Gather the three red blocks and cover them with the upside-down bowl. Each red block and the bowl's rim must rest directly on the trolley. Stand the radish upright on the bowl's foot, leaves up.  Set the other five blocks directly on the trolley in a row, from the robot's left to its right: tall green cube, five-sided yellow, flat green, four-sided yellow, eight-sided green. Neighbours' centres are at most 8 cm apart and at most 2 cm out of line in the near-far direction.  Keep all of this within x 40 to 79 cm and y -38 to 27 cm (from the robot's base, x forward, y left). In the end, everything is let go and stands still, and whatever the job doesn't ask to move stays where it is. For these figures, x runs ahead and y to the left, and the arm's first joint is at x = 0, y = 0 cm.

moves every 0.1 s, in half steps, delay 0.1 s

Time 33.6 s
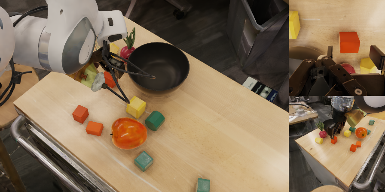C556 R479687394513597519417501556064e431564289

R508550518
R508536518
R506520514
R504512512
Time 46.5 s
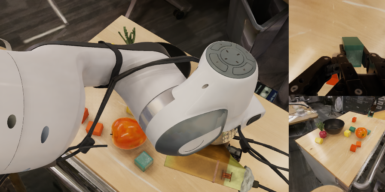C556 R532676325503600501407502537027e436560272

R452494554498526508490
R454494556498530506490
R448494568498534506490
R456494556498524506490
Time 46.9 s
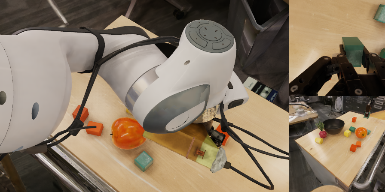C556 R527675333502600501413502549027e434560273

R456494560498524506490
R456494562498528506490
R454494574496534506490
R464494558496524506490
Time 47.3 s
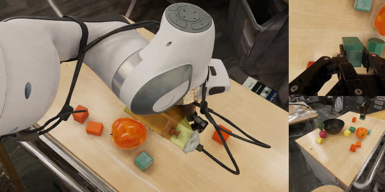C556 R519675344502600501422501562027e433560275

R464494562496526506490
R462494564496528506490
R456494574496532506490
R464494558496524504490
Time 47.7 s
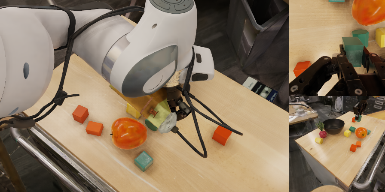C556 R513675354502600502431500573027e433561278

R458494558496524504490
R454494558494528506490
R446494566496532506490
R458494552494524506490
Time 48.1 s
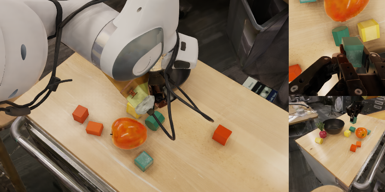C556 R507675364502600502442499582027e433561280

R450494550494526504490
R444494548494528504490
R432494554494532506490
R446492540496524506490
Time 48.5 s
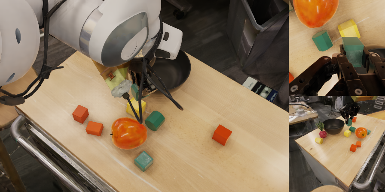C556 R499675372502600502454499589027e433562283

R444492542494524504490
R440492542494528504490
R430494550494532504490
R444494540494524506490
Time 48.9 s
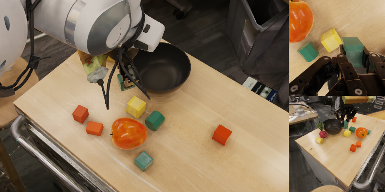C556 R490675379502600502467499594027e432562284

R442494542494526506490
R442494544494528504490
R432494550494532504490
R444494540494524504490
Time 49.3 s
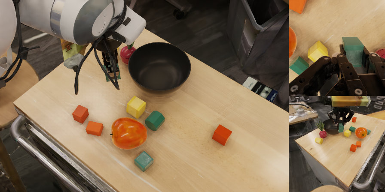C556 R481675386502600502480498598027e431563287

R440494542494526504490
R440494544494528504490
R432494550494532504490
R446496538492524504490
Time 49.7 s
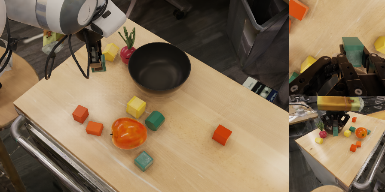C556 R472675394502600503494497600027e430564289

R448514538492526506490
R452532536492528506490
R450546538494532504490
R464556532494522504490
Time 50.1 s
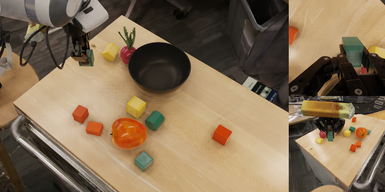C556 R464678399501600502508498600027e430565293

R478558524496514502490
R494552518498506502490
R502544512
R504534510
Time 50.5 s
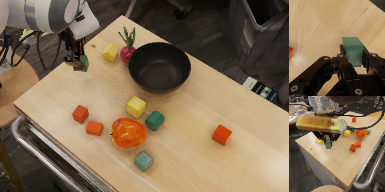C556 R459686402501600500515500599027e431568298

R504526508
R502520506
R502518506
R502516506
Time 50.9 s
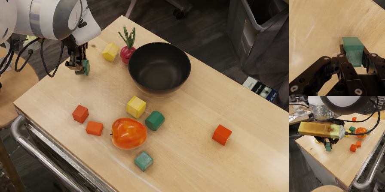C556 R460691402500600500515500599027e433570300

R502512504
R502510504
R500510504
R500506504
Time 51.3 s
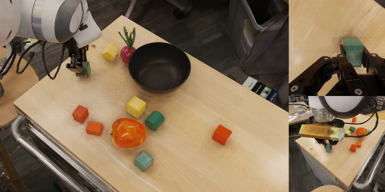C556 R460693402500600500515500599027e433571301

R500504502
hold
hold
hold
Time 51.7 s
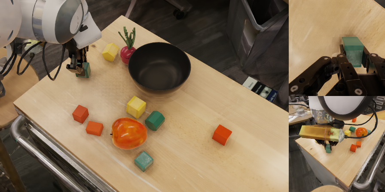C556 R460694403500600500515500599027e433571302

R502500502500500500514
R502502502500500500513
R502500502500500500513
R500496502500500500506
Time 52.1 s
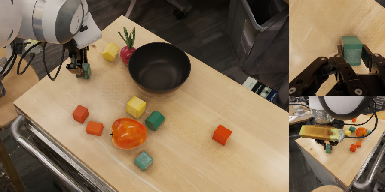C556 R460694403500600500516500599037e433571301

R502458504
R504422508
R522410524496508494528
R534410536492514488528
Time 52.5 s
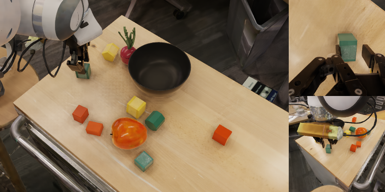C556 R461690405501600502516498599042e433571301

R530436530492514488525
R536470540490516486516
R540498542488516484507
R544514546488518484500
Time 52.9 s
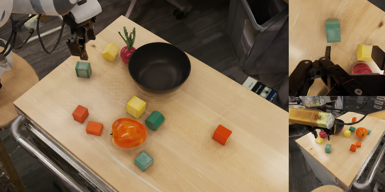C556 R466680410509600500523498597069e432571302

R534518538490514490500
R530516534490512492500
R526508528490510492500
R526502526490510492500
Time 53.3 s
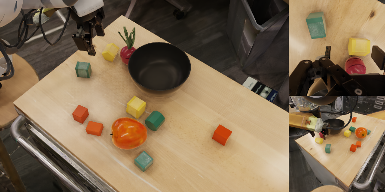C556 R471683416516599497529498596069e433576308

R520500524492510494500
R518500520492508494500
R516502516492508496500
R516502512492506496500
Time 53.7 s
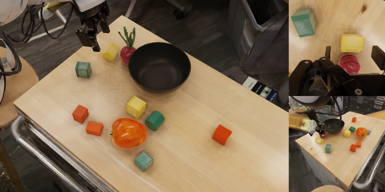C556 R474683419520598495533498594069e434579312

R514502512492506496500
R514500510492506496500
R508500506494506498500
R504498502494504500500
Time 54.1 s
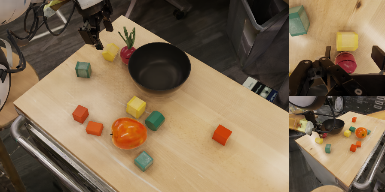C556 R476684421523597494535498594069e434582315

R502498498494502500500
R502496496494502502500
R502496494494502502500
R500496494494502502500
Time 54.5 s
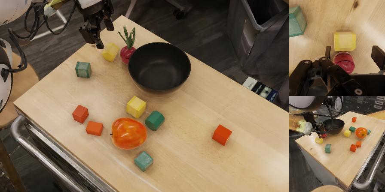C556 R477684422523597494536498593069e434583316

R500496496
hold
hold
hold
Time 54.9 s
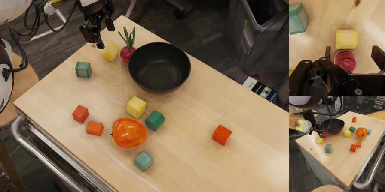C556 R477684422523597491537500593069e434583316

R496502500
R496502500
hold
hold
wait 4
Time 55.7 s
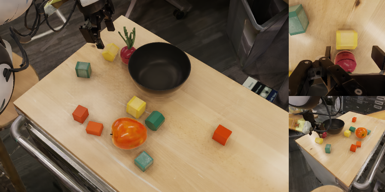C556 R477684422523597491537500593069e434584317

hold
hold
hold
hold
